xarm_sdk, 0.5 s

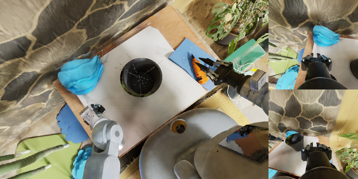R 326 -155 192, 83 24 -51, 26 -97 -3, 21. L 422 294 17, 51 11 -85, 21 -98 0, 21. Camera 244 174 1008, 14 -9 -99, -53 -85 0
right.set_servo_cartesian([325.6, -155.5, 191.8, -176.6, -59.4, 11.9])
right.set_gripper_position(175)
left.set_servo_cartesian([422.0, 293.9, 16.5, -179.7, -31.8, 12.0])
left.set_gripper_position(174)

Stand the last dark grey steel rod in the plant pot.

right.set_servo_cartesian([325.5, -155.5, 191.6, -176.6, -59.5, 11.9])
right.set_gripper_position(183)
left.set_servo_cartesian([423.6, 290.8, 6.3, -179.9, -31.7, 13.1])
left.set_gripper_position(157)
